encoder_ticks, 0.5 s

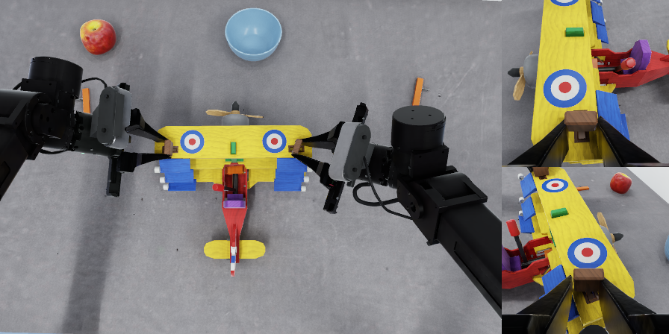R joints 13 94 58 -3 -45 -42, 385 -90 160, 36 81 -45, 93 -33 16, 22. L joints -6 107 88 -55 47 84, 384 136 161, 9 -75 -65, -98 3 -18, 23. Camera 145 -8 766, 32 0 -95, 1 -100 0
2202,3113,2707,2011,1533,1571,22,1979,3262,3046,1418,2584,3009,23

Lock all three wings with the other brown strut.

2172,3239,2927,1659,1423,1248,11,1979,3263,3046,1418,2584,3009,12
